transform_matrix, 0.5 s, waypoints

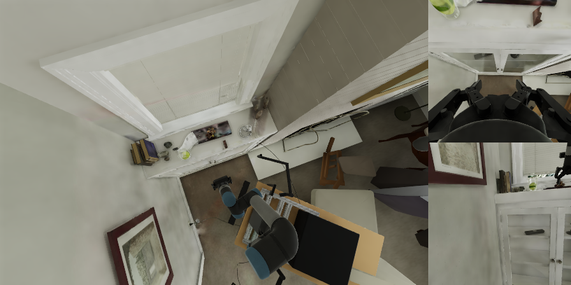R 460 -185 33, 29 -31 -90, -72 -69 0, 85. Camera 513 -188 1393, 7 -17 -98, -92 -38 0
matrix: 0.626 -0.724 0.291 0.460 -0.653 -0.690 -0.312 -0.185 0.427 0.005 -0.904 0.033; gripper: 0.085

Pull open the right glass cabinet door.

matrix: 0.554 -0.742 0.376 0.498 -0.612 -0.670 -0.421 -0.245 0.564 0.003 -0.825 -0.164
